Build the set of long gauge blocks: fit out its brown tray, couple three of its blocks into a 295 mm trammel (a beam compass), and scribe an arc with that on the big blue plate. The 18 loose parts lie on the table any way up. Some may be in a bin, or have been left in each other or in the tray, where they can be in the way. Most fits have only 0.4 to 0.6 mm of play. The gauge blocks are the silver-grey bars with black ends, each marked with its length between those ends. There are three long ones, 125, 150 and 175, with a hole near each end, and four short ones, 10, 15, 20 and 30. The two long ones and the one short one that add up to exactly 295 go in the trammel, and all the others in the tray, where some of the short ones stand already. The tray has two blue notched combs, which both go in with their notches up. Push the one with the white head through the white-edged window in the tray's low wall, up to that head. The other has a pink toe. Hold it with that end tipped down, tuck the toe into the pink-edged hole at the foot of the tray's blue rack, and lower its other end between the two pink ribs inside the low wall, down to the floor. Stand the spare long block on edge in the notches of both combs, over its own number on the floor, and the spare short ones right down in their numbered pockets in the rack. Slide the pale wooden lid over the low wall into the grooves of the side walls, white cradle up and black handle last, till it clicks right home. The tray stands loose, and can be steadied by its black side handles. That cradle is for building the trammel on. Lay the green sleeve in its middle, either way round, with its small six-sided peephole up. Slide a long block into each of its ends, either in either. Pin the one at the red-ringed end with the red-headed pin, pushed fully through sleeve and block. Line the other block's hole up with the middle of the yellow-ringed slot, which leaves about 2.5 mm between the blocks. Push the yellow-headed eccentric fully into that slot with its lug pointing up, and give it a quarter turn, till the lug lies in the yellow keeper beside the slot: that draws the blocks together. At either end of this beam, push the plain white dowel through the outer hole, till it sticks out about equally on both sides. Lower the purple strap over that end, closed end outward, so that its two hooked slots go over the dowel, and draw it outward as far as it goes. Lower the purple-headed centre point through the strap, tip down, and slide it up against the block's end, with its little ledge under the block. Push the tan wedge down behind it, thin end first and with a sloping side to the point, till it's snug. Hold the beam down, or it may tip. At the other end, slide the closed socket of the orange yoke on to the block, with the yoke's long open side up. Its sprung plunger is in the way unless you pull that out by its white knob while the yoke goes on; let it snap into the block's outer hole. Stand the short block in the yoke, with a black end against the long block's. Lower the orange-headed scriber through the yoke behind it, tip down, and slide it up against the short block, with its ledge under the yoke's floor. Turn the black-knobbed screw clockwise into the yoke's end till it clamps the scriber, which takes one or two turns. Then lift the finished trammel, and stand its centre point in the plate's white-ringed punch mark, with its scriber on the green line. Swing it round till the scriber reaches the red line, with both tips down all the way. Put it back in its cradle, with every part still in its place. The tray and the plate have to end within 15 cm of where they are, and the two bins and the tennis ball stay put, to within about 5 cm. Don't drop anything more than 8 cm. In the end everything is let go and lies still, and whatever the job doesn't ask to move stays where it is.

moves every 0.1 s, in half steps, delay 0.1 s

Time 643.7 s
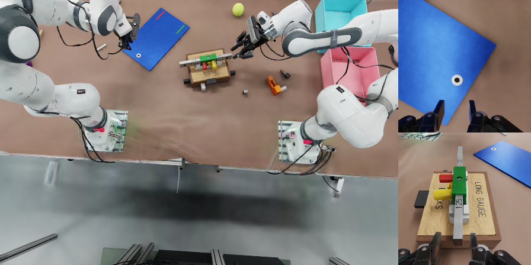C577 R548727401430570488482499598041e695648358 L413733418500600505491505401035e388593326

L430514508500472500500
L428518510498472500500
L427522512498470500500
L417524517496468500500
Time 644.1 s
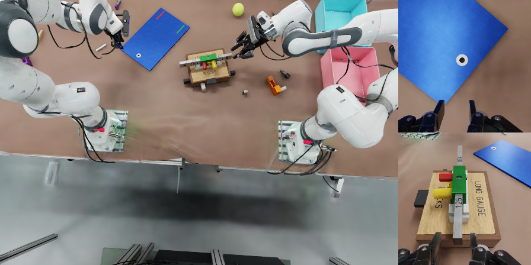C577 R548727402430570488482499598041e695647358 L401734420500600505505505400035e386593327

L431522514496474500500
L427522516496474502500
L425522522496472502500
L416522529496468502500
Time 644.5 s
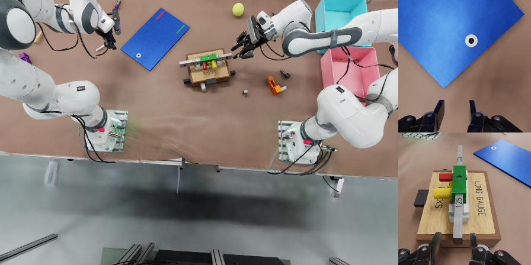C577 R548727402430570488482498598041e695647358 L390737421501600504519504402035e384593331

L429518526496474502500
L426522528496474502500
L424522529496474502500
L418524531496472502500
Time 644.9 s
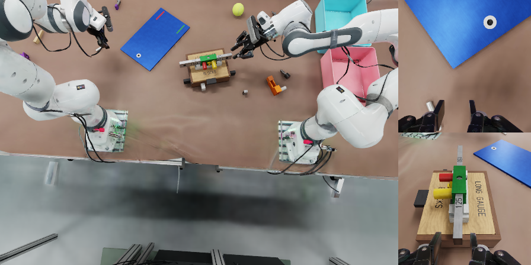C577 R548727402430570488482498598041e695647358 L378739424501600503533503406035e380594335

L429520526496476504500
L435520526496478504500
L445518523496480504500
L451516523496482504500
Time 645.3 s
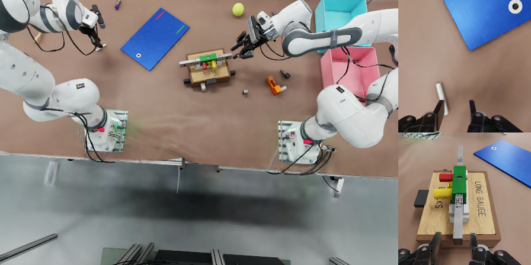C577 R548727402430570488482498598041e695647358 L368741426501600502544501410035e376595340

L455514519496486504500
L461512516496488504500
L467510514496490504500
L473508512496490504500
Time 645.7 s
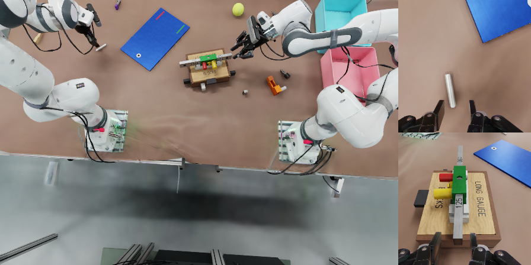C577 R548727402430570488482498598041e695647358 L362743428501600502551501414035e374596343

L475508512496492504500
L475506510496492504500
L475506510496492504500
L478506507496494504500
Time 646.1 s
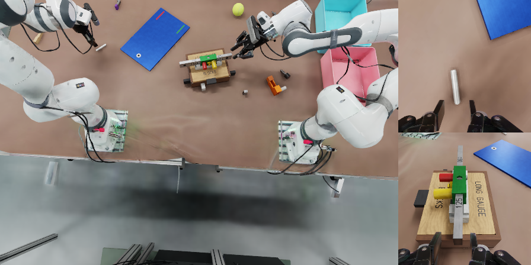C577 R548727402430570488482498598041e695647358 L359744429502600502554501416035e372597344

L482506505496496504500
L488504505496498504500
L492504504496498504500
L492504504496500504500
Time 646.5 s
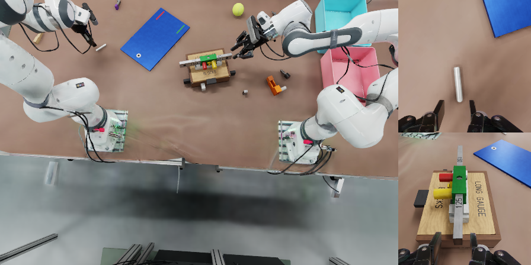C577 R548727402430570488482498598041e695647358 L358744430502600502555501417035e372597345

L492504504496500504500
L494502502
L496502500
hold
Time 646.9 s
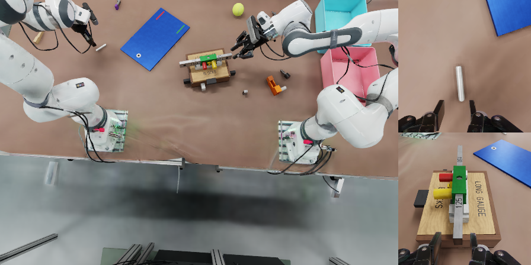C577 R548727402430570488482498598041e695647358 L357744430500600501555501417035e371598345

hold
hold
hold
hold
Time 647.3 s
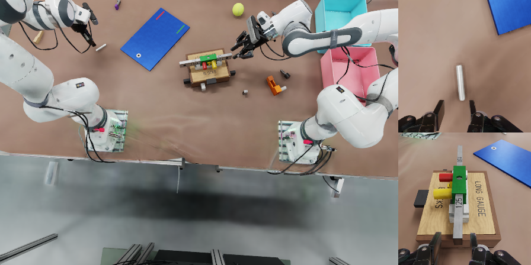C577 R548727402430570488482498598041e695647358 L356745430500600500556500417035e371598346

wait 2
L504520494500492500500
L506536492500486500500
L505544490500484500500
L506550494500488500500
L504548496502494500500
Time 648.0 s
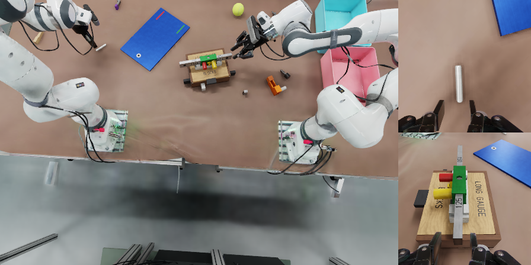C577 R548727402430570488482498598041e695647358 L357748430500600499560499420035e370599348

L502542498
L498536500
L498524500
L498522500
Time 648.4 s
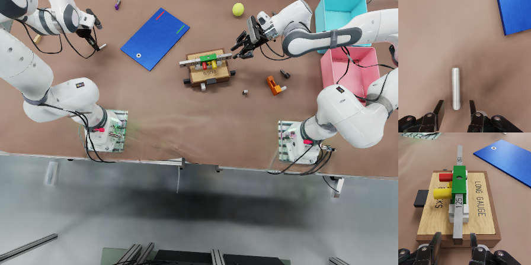C577 R548727402430570488482499598041e695647358 L357753429500600498562499421035e368601352

L498520502
L498522502
L498524502
L498520502
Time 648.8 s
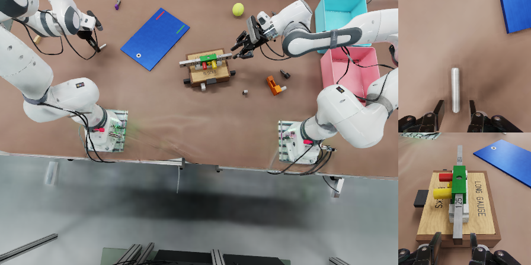C577 R548727402430570488482498598041e695647358 L357756429500600499562499421035e368602354

L500514504
L500508504
L500504506
L498504506
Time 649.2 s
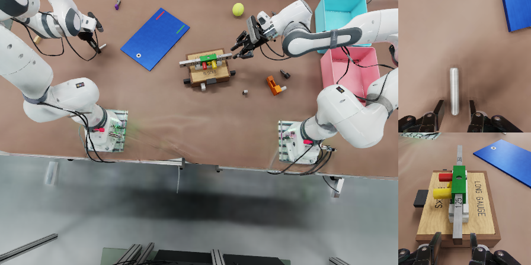C577 R548727402430570488482498598041e695647358 L357757428501600498562498421035e367603355

L498504506
L500504504
L502504500
hold
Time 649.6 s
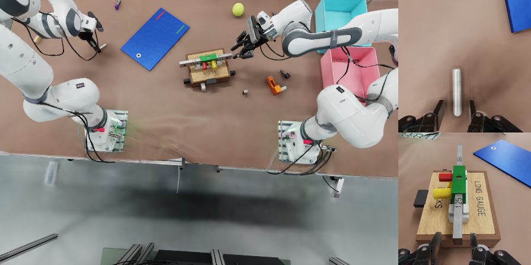C577 R548727402430570488482498598041e695647358 L357758429500600500562500421035e367603355

hold
hold
hold
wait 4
L500498498500498500464
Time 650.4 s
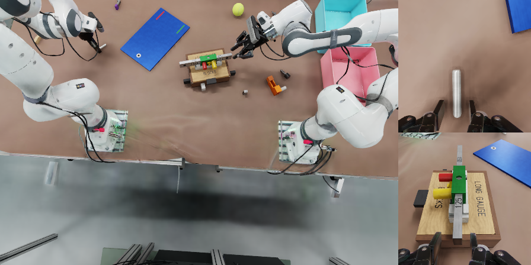C577 R548727402430570488482498598041e695647358 L357758429500600500562500421035e368603356

L500498498500498500464
L498498498500498500466
L498498498500500500484
L498498498500500500488
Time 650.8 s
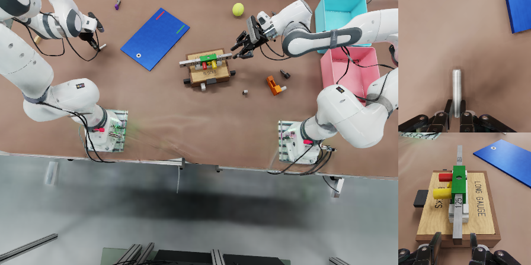C577 R548727402430570488482498598041e695647358 L357758429500600500562500422011e368603355

L500498498500500500488
L500498498500500500488
L500498500
L500498500
L500498498
L498498498
L500498498
L500498498
L500498498
L500498498
L500470498
L500442498
L502400498
L508364496
L516338493500498498490
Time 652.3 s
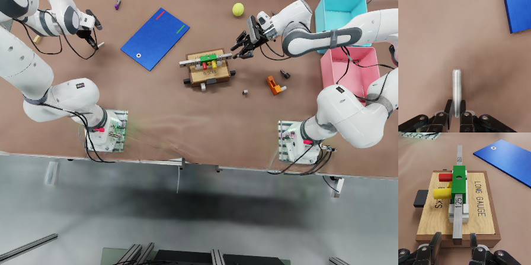C577 R548727402430570488482498598041e695647358 L356752429498600500563501422011e369600351

L523326491
L535336484502498496490
L547352479502496494490
L572382472502492492490
